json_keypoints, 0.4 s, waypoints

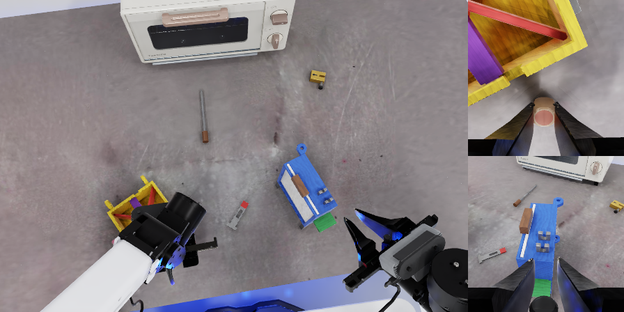R 226 -197 191, 79 38 -48, 43 -90 0, 21. L 223 120 18, 0 0 -100, 4 -100 0, 18. Camera 153 10 764, 34 -4 -94, -14 -99 0
{"right": {"points": [131.2, -242.5, 248.7, 216.9, -178.6, 190.6, 234.6, -215.2, 190.6]}, "left": {"points": [223.0, 119.0, 138.5, 223.8, 100.5, 18.4, 222.1, 138.6, 18.6]}}

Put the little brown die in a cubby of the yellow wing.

{"right": {"points": [130.7, -242.4, 248.2, 216.9, -179.1, 190.2, 234.1, -215.3, 190.2]}, "left": {"points": [223.1, 120.0, 155.6, 223.9, 107.2, 35.6, 222.8, 133.7, 35.7]}}
